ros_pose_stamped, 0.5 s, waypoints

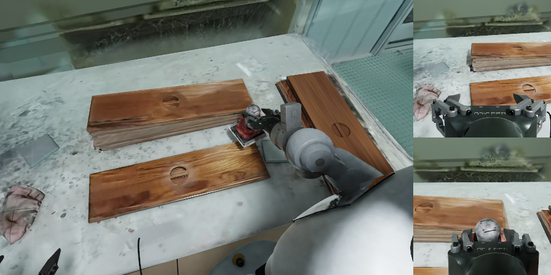R 443 -183 221, 83 -21 -52, -25 -97 -1, 62. L 304 451 336, 75 -33 -58, -40 -92 1, 102. Camera 88 196 809, 49 -27 -83, -50 -87 -1
right_pose: {position: {x: 0.4433, y: -0.1829, z: 0.2210}, orientation: {x: 0.864, y: -0.112, z: 0.487, w: 0.060}}
right_gripper: {position: 0.0619}
left_pose: {position: {x: 0.3044, y: 0.4507, z: 0.3361}, orientation: {x: 0.871, y: -0.177, z: 0.448, w: 0.098}}
left_gripper: {position: 0.1017}

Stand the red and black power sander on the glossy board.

right_pose: {position: {x: 0.4589, y: 0.0105, z: 0.1720}, orientation: {x: 0.865, y: 0.118, z: 0.484, w: -0.067}}
right_gripper: {position: 0.0220}
left_gripper: {position: 0.1018}
